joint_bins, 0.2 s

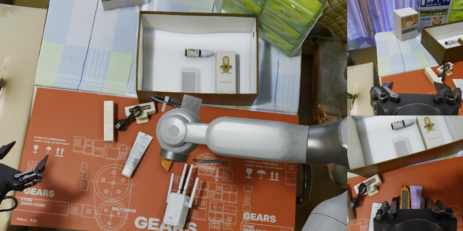R joints 21 61 -78 110 152 11 72, 413 -31 129, 27 0 -96, -16 -99 -5, 45. L joints 117 -68 -72 -136 -24 34 31, 293 332 222, 77 -22 -60, -27 -96 0, 89. Camera 120 -37 1329, 26 3 -97, 11 -99 0

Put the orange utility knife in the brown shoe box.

118 139 123 136 120 157 133 124 128 128 128 128 128 128 128 255
